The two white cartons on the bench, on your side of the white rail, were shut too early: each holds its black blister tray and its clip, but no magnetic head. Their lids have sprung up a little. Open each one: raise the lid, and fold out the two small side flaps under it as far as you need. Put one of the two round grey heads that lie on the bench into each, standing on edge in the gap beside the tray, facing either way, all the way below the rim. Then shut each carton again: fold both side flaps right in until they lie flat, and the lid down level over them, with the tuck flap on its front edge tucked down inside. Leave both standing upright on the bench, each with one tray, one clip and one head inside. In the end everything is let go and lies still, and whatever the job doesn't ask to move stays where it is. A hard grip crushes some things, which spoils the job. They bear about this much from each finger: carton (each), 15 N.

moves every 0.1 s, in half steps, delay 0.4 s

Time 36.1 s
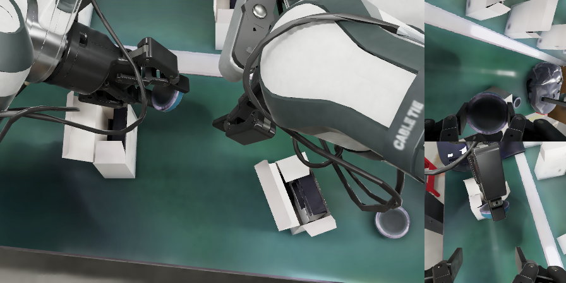C573 R506658311445584504523511597072e580541215 L493666316570572497572431508054e432542228

R494512523513494505500 L536500500508518481490
R494512523513494505500 L536500500508516481490
R494514523512494503500 L532500501506516481490
R498512522510496501500 L526496501504510483490
R500512522508498497500 L523494504503506488490
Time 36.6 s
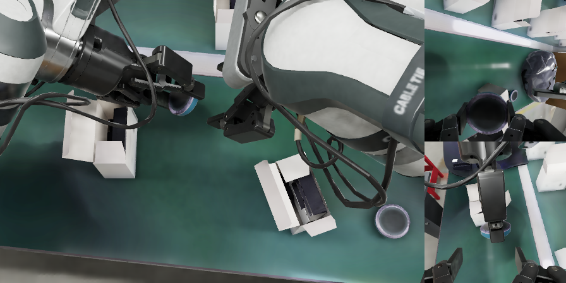C573 R504658312440580505517506598072e580541217 L498668315574567492567426498053e430542236

R500510522506500497500 L517492504503504490490
R500508520506502497500 L513490505503502490490
R502508520506502497500 L510490503503502492490
R502508518506502495500 L510490503503502492490
R502508516 L508490503501502492490
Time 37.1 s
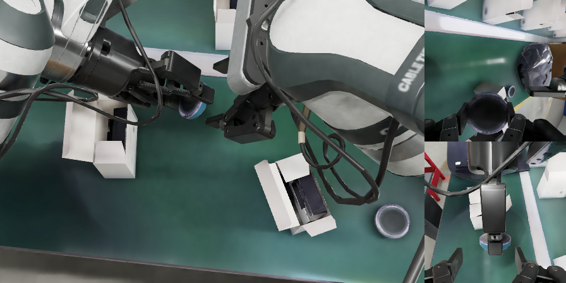C573 R503659312438578506513503599072e580541218 L500669315576564489564424493053e428542241

R501506510 L506494503501500494490
R501504506 L502498502
L502500500
hold
hold
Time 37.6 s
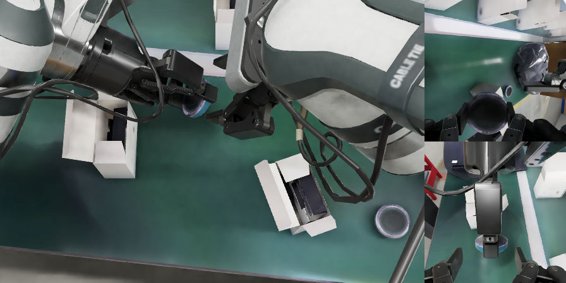C573 R503660314439579508514501599072e579541219 L501668315578562489562422491053e428542242

hold
hold
hold
hold
R492510499
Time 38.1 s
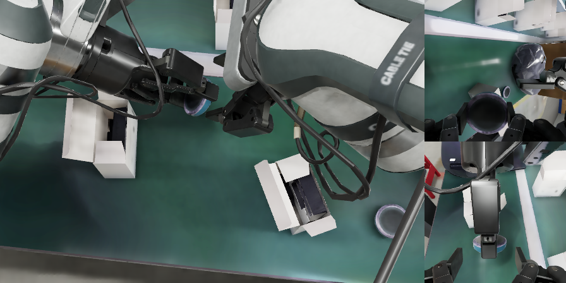C573 R504660315440579508514501599072e578541220 L502668315579561489560421491053e428542242

R486518500
R484524500
R486528502
R487528505
R487526507
R487522509
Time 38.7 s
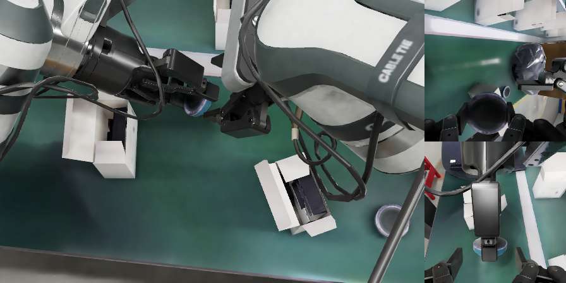C573 R502661315439579508514501599072e577541221 L502668315579561489560421491053e428542242

R489522509
R489522507
R491516507
R495512507
R497508506
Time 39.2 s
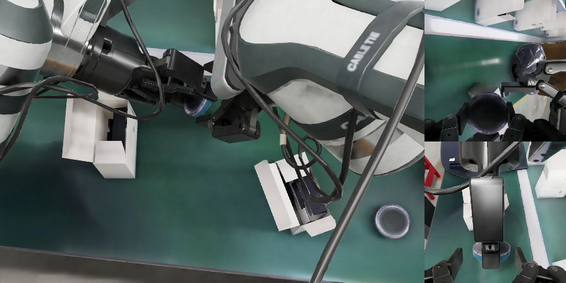C573 R500665315439579508514501599072e574541224 L502668315579561489560421491053e428542242

R499504506
R498504504
R498504504
R498504502
R500504502
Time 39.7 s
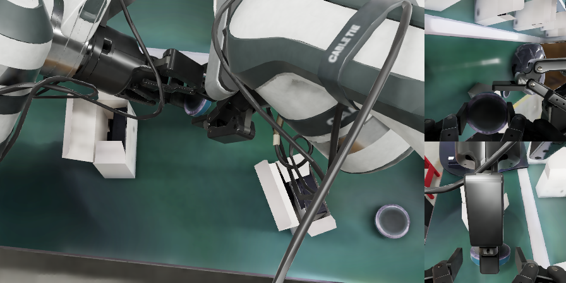C573 R499666315439579508514501599072e572541225 L502668315579561489560421491053e428542242

hold
hold
hold
hold
R500498500500500502460
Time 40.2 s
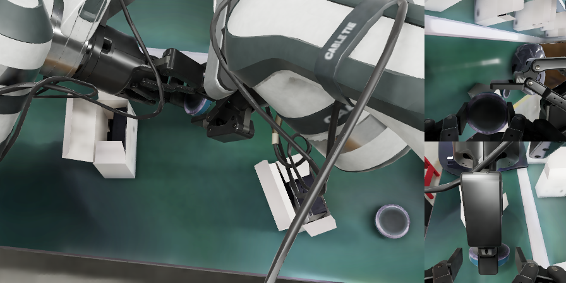C573 R499667316440579508514501599072e571541226 L502668315578561489560421491053e428542242

R500498500500500502460
R500498500500500500460
R500500498500500500460
R500500500500500500460
R500500500500500500460
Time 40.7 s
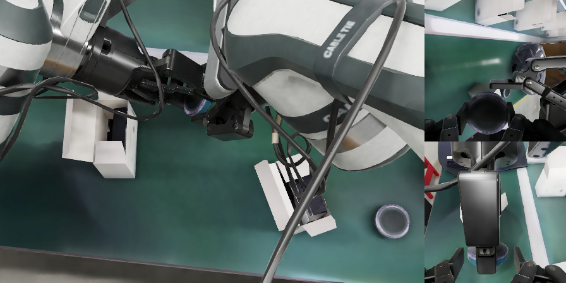C573 R499667316439579508514500599059e571541226 L502668315578561489561421491053e428542242

R500500500500500500460 L502498498500502500519
L502498498500502500519
L486486502500502500519
L470474503500502500512
L447456508
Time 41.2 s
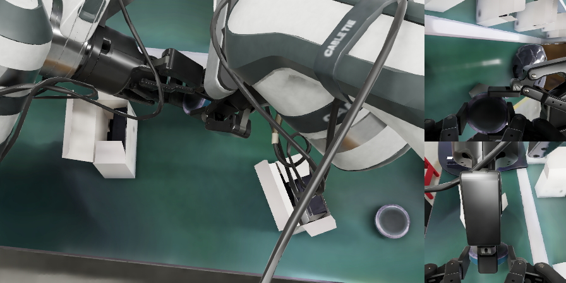C573 R499667316439579508514500599052e571541226 L501668315578561490561421492053e428542241

L424444508
L434456505
R512500499494516499490 L438460501
R524502495488530499490 L445464498
R533504490484544500490 L459474494
